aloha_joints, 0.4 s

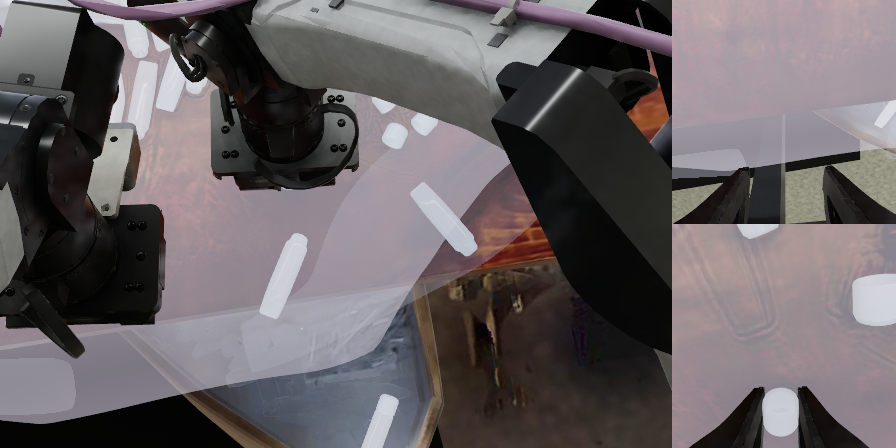R joints 40 125 90 -56 0 46, 307 25 17, -2 -1 -100, -12 -99 1, 17. L joints -17 83 53 -61 0 -9, 216 163 86, -1 0 -100, -14 -99 0, 37. Camera 44 36 689, 31 -5 -95, -17 -98 0
[-0.302, 1.443, 0.924, -1.064, -0.004, -0.162, 0.42, 0.690, 2.178, 1.566, -0.982, -0.006, 0.808, 0.19]

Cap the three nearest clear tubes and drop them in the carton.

[-0.313, 1.448, 0.925, -1.060, 0.001, -0.163, 0.42, 0.460, 2.055, 1.479, -0.867, -0.480, 0.603, 0.00]
